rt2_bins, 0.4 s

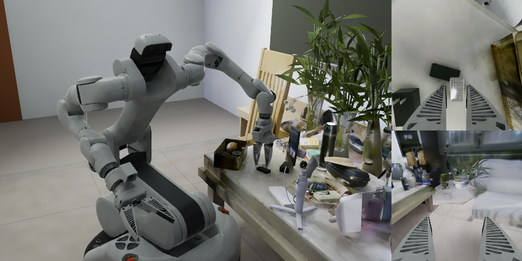R 336 -267 174, 93 -2 -38, -2 -100 0, 119. L 66 596 22, 1 0 -100, -97 -24 -1, 47. Base. Camera 1150 -855 846, -69 64 -34, 68 73 0

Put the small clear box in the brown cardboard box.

0 128 128 128 128 128 128 2 127 129 125 129 129 129 165 128 128 128
